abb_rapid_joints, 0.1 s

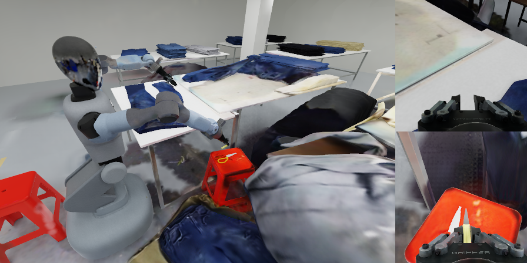R joints -128 -58 61 72 135 -13 7, 742 -279 -107, 63 10 -77, 16 -99 0, 12. L joints 104 30 -73 -70 -82 30 50, 648 341 169, 54 -53 -65, -70 -71 0, 23. Camera 59 -1002 635, 43 72 -55, 86 -52 0
T_ROB_R: MoveAbsJ [-128.5,-57.7,60.6,71.7,135.3,-13.2,7.4], vmax, fine, tool0;
T_ROB_R: g_MoveTo 12.0;
T_ROB_L: MoveAbsJ [103.8,30.4,-72.9,-70.5,-82.3,29.7,50.0], vmax, fine, tool0;
T_ROB_L: g_MoveTo 22.8;

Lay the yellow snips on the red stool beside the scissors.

T_ROB_R: MoveAbsJ [-133.3,-59.6,61.6,66.9,138.2,-11.9,9.2], vmax, fine, tool0;
T_ROB_R: g_MoveTo 0.0;
T_ROB_L: g_MoveTo 23.9;
